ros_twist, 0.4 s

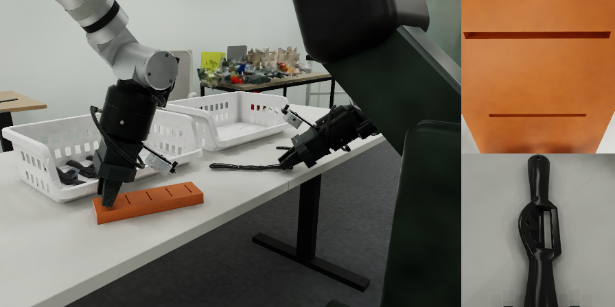R 98 -66 18, 62 53 -58, 65 -76 0, 25. L 197 360 44, 12 32 -94, -94 35 0, 43. Camera -387 640 307, 66 -69 -30, -73 -69 0

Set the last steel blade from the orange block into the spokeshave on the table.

right_twist: {linear: {x: 0.000, y: 0.000, z: 0.000}, angular: {x: 0.00, y: 0.00, z: 0.00}}
right_gripper: {position: 0.000}
left_twist: {linear: {x: -0.002, y: -0.002, z: 0.016}, angular: {x: 0.01, y: -0.01, z: 0.00}}
left_gripper: {position: 0.000}
